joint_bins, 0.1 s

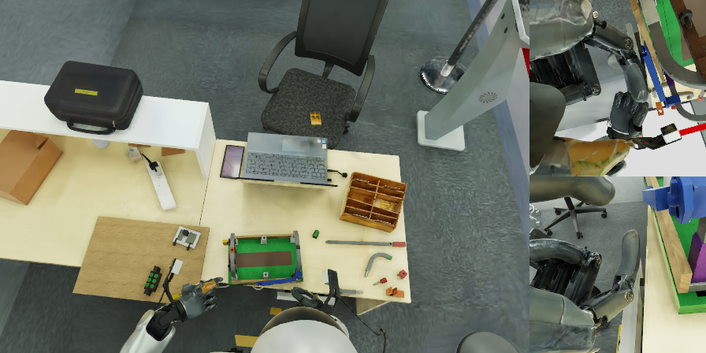R joints 2 -2 32 -101 -28 -38 38, 287 -60 81, 48 87 -10, 34 -29 -89, 25, tips 27 110 125, 18 141 135, 2 107 74, -19 110 78, -39 109 74. L joints 6 30 -19 -105 80 -4 25, 284 192 177, 24 -85 47, -34 38 86, 36, tips 55 -109 117, 59 -152 129, 28 -105 68, 7 -114 72, -12 -119 68. Camera 74 43 1320, 46 1 -89, 5 -100 1

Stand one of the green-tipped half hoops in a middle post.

126 120 130 126 133 131 131 80 128 128 128 128 128 128 128 128 128 128 128 128 128 128 128 128 128 128 128 128 128 128 105 128 128 128 128 128 128 128 128 128 128 128 128 128 128 128
